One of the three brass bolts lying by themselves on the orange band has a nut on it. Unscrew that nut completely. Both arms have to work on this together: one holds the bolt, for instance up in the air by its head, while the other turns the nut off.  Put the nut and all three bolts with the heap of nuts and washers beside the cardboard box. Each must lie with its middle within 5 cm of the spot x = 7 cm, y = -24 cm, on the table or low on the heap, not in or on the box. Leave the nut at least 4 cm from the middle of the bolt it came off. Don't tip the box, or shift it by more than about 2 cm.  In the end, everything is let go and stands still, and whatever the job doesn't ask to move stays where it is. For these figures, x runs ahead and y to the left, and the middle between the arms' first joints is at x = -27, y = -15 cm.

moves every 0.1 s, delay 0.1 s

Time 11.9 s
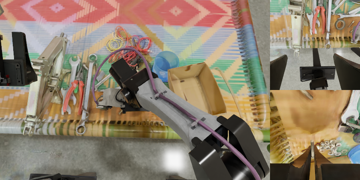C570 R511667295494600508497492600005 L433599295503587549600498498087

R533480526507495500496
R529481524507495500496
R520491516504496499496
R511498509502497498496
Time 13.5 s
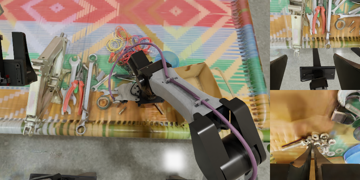C570 R522674302499600503490497599005 L433599295503587549600498498087

R504497503
R504497503
R504497503
R504497503
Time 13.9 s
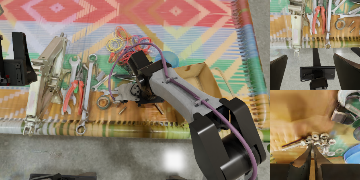C570 R522674302499600503490497599005 L433599295503587549600498498087

R504497503
R502498502
R500498501
R499498500
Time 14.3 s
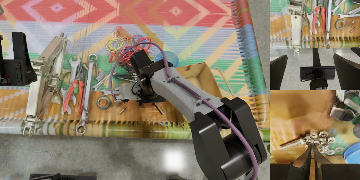C570 R523673302500600504491496600005 L433599295503587549600498498087

R499498500
R499498500
R499498500
R499498500
R499498500
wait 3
R499498500500500500514
R499498500500500500506
hold
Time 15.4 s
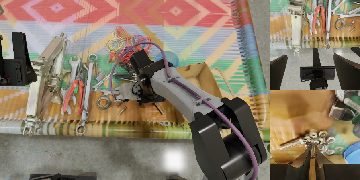C570 R524673302500600504491496600010 L433599295503587549600498498087

hold
R499490502502500501500
R498482503505500503500
R497470506508500504500
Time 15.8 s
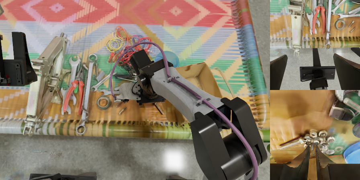C570 R523673302500600505491495600011 L433599295503587549600498498087

R497462505509500505500
R490470500506495503509
R482479495503490501509
R470486491501484500506
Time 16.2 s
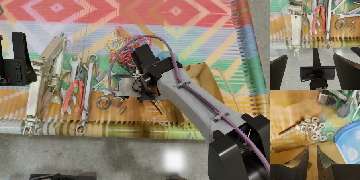C570 R522663304495599513490487599017 L433599295503587549600498498087

R460487489501478500500
R469488494501483501500
R468492493501482501500
R464497491501480500500
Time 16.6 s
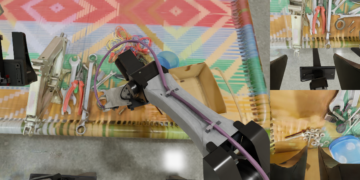C570 R513660300494599512472487595020 L433599295503587549600498498087

R468498491500483500500
R466501489499482500500
R464505489499480499500
R469507490498483499500
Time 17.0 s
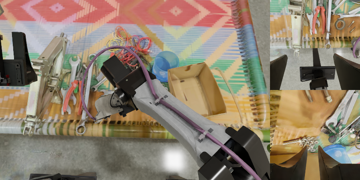C570 R503658297491599513455484588020 L433599295503587549600498498087

R468510488497482498500
R469511489497483498500
R468511488497483499500
R476516489496487498500
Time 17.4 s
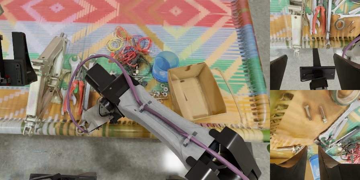C570 R493659294490599512440485578020 L433599295503587549600498498087

R485519492495491497500
R490521494495494496500
R491520495495495497500
R491517495495496498500
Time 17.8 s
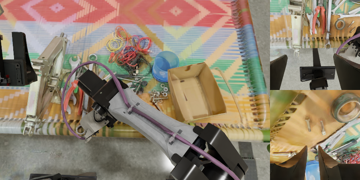C570 R490663292493599508433489573020 L433599295503587549600498498087

R492515495496496498500
R491515494496496498500
R491516494496496498500
R492515494496497498500
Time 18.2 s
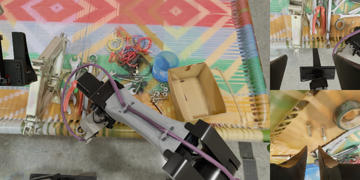C570 R489666292495600506431492572020 L433599295503587549600498498087

R494512495496498499500
R494509496497498499500
R494508497497498500500
R494508497497498500500
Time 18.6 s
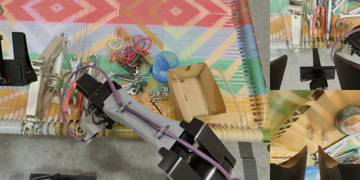C570 R488667291496600506430493571020 L433599295503587549600498498087

R494508496497498500500
R495508496497499500500
R496507496497499500500
R497504497
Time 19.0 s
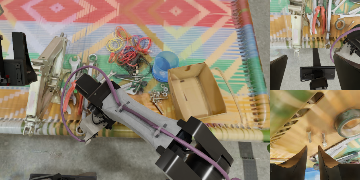C570 R488669291496600504429494570020 L433599295503587549600498498087

R497501499
hold
hold
hold
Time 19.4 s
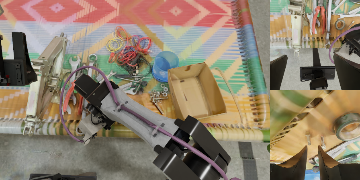C570 R487669291495600503429494570020 L433599295503587549600498498087

hold
R502504498499500498500
R503506497
R503509498499500498500
R504510498499500498500
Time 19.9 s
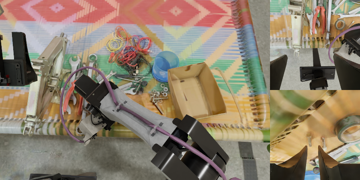C570 R487670290496600502429496570020 L433599295503587549600498498087

R505511497498500497500
R505512497498500497500
R505512497498500497500
R505511497498500497500
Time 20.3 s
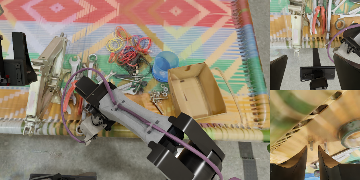C570 R487673290498600500429499570020 L433599295503587549600498498087

R504508498
R503505499
R502502499
R502502500
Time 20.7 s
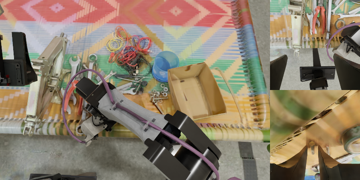C570 R488675289500600499429501570020 L433599295503587549600498498087

R502502500
R502502500
R502502499
R502502499
R503502499
R503502499
R502502499
R502502499
R502501499
R502502499500500499480
R502501499500500499480
R502501499500500499493
R502501499
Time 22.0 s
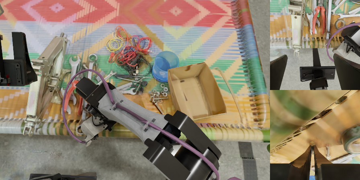C570 R488675289500600499429501570005 L433599295503587549600498498087

R502501499
R502501499
R500492500501500502496
R499483501503500504496
R497470502505501506496
R494457505508501509496
R501457515509505510496
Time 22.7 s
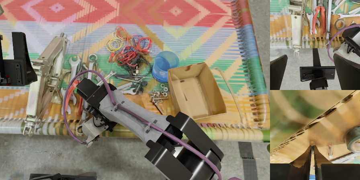C570 R489673289500600500428500570005 L433599295503587549600498498087

R512464522508509509496
R524475527506513506496
R533481533506516505496
R531481532506516506496
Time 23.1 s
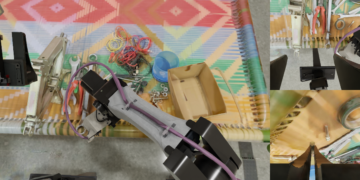C570 R493667293495600504433493574005 L433599295503587549600498498087

R529477533508516506496
R529476534508517506496
R529477533508516506496
R531481533507517505496
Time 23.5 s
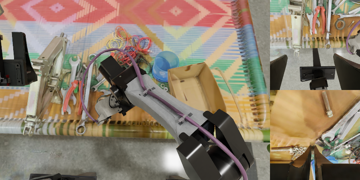C570 R503666302494600508446490583005 L433599295503587549600498498087

R530483533507517505496
R525484530507515505496
R516494522504510503496
R507501515502506501496
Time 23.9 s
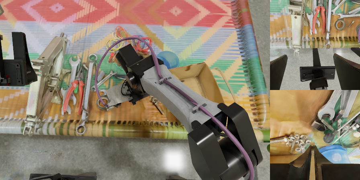C570 R513666309494599511458488590005 L433599295503587549600498498087

R503507511500504500496
R502505511501504501496
R501501512502504501496
R501499512503504501496
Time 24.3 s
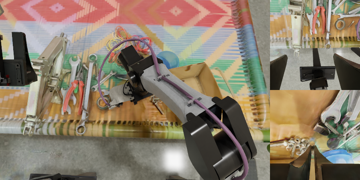C570 R514670309496600507459492591005 L433599295503587549600498498087

R502501511502504501496
R502501511502504501496
R501501511502504501496
R501501511502504501496
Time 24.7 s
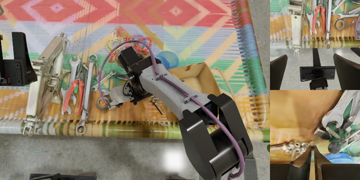C570 R514673308497600506460494591005 L433599295503587549600498498087

R501501511501503501496
R501500511501503501496
R500500511502503502496
R500500509501503502496
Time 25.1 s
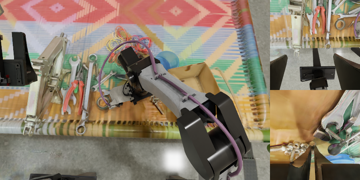C570 R514674309499600506460494591005 L433599295503587549600498498087

R500500509501503502496
R500499509501503502496
R500499509501503502496
R500500507501503502496
R500500505
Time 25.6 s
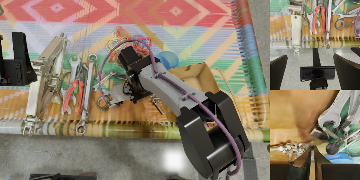C570 R515674310499600507461493592005 L433599295503587549600498498087

R499500503
R498500502
hold
hold
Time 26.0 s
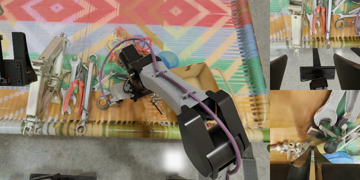C570 R515674311498600507463493593005 L433599295503587549600498498087

hold
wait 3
R499499500500499501514
R499499500500499501506
hold
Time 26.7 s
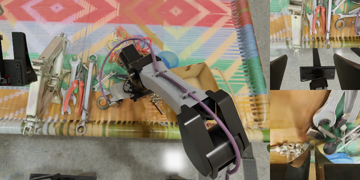C570 R514674311497600507463493593011 L433599295503587549600498498087

R502496500
R501486502503500500500
R500477503505500501500
R500463505508500503500
R499450507512500505500
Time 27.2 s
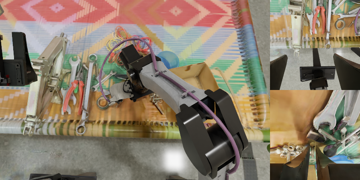C570 R514674311496600506463492593011 L433599295503587549600498498087

R497443504510503508500
R498446498506507509500
R498449493502512512500
R497446492501517515500
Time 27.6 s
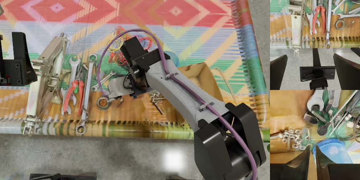C570 R513661311489599512467485593011 L433599295503587549600498498087

R497447490501519518500
R497450490501520520500
R499458487499521520500
R500464485498521519500
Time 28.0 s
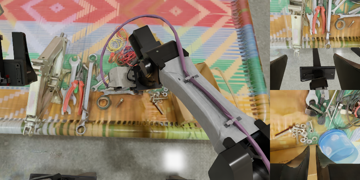C570 R513649308475596514486483598011 L433599295503587549600498498087

R500469483497521519529 L512508502499503500460
R502474479496520519529 L524515505498505501460
R502480480496518517517 L533522506497507502460
R502483482496516515500 L534522505498507502470
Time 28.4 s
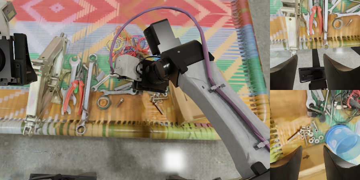C570 R513641305461590518509485598039 L438603296506588547600498492044

R501485483496515514500 L533521504498506502478
R502489486497511510500 L522513501499503502493
R502488486497511510500 L523513502500503502500
R502488486497511510500 L526517505499504503500
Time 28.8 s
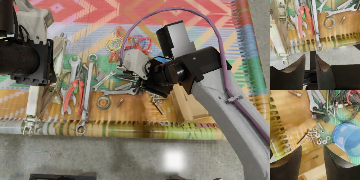C570 R514638302452585521524490597040 L449609298509590544599498484018

R503487485497512511500 L532522505498506503500
R502488487498510509500 L523518504498504502500
R501489486498510509500 L522521505497504503500
R501489486497511510500 L526522506497505503500
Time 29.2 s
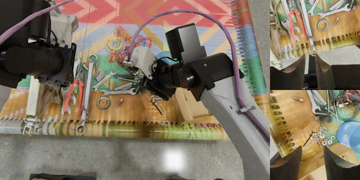C570 R514635300446581524534495594040 L459615300511590542597499476018

R502489484497513511500 L533526507497507503500
R502490487497510509500 L523522505497504503500
R501491485497510509500 L522523504497504503500
R500492486497511510500 L525524506498505503500
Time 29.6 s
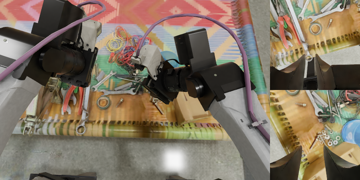C570 R514632298441576528544500590040 L468621302513591539595500469018

R501492484496513511500 L531529506497507503500
R501492486497510509500 L522524503496505503500
R500492486496510509500 L520526503496505503500
R499494485496511510500 L522528505498506503500
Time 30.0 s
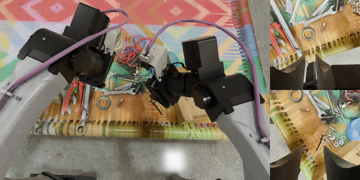C570 R514630295437570533552507585040 L477629304514593535592500462018

R499493484496513511500 L527535505497508503500
R500494486496511509500 L518529501496507503500
R500494486496511509500 L514531501496507503500
R499497486496512510500 L515534502498508503500
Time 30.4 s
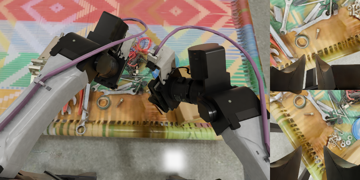C570 R513628293434565538559514580040 L484638306515594532590500456018

R499497483495513511500 L518542501497510503500
R500496486496510508500 L512535497496509504500
R498497486495511509500 L508535496495509504500
R497498486496512510500 L509537498496509503500
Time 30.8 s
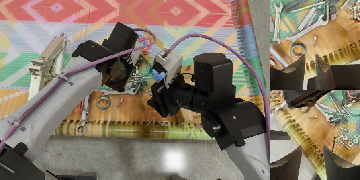C570 R513627290432559543565521573040 L489648307515595528587502450018

R497499483495513511500 L510542498495510503500
R498499486496510508500 L507535495495508503500
R498500487495510507500 L504530494495507502500
R497502488496510507500 L504526495495506502500
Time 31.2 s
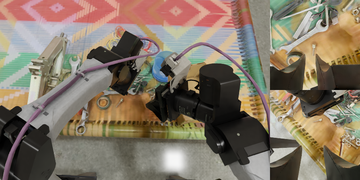C570 R512626287431552549569530566040 L490659307514596524583502445018

R497502488496510507500 L504526495495505502500
R498502489497509506500 L504526494495504502500
R498502491497508504500 L504521494496504502500
R499503492497507503500 L504517495496504501500
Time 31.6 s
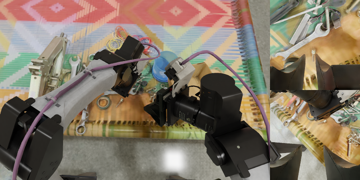C570 R511625284430548553571537560040 L491666307512597520582502443018

R499503492498508504500 L503513495497504501500
R499503491498510505500 L503509496498503500500
R498502489497511506500 L503506497499503500500
R498501490497511507500 L503506496498503500500
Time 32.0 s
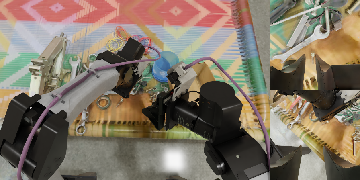C570 R510625282431545556572542555040 L491668307511598519582502442018

R499502492497511506500 L503506496498503500500
R501504495497508504500 L503506496498503500500
R502504498498506502500 L502505497
R502505499499505500500 L501503498
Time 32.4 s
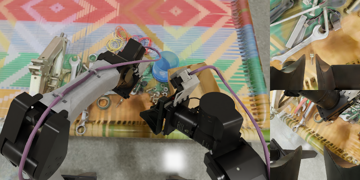C570 R508624280431542559572548550040 L491669306512598518581501441018

R503505498500504499500 L501502499
R502504498500503499500 L500501499
R502502499
R501502500
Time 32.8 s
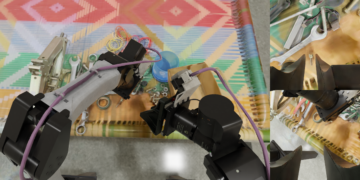C570 R509625280433543561574548548040 L492670306512598517580500440018

R501502499
hold
hold
hold
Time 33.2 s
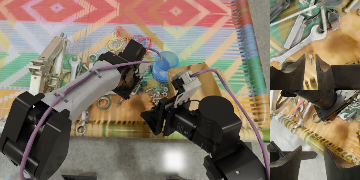C570 R509625280434543562574548547040 L492670306512598517580500440018

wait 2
L500502499
L499505498499500501500
L499507498
L499508498498500502500
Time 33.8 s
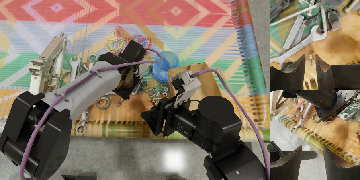C570 R509625280434543562574548547040 L491670306512598516580500440018

L499507498
L499507499498500502500
L499507499
L499506499
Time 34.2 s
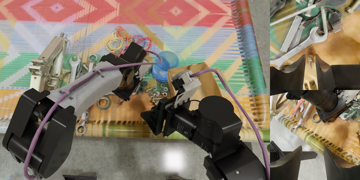C570 R509625280434543562574548547040 L491673305510598514580500440018

L499502500
hold
hold
hold
L500500501500500501481
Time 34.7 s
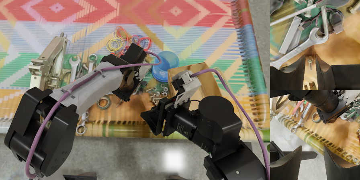C570 R509625280434543562574548547040 L491674305510599513580500440018

L500500501500500501481
L500500501500500500493
L500500501500500500493
L500500501500500501493
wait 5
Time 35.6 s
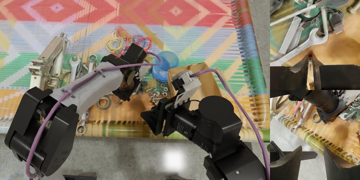C570 R509625280434543562574548547040 L491674305510599513580500440007

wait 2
L501490502502500498493
L502482503504500497493
L503468505507500495493
L504455507510499493493
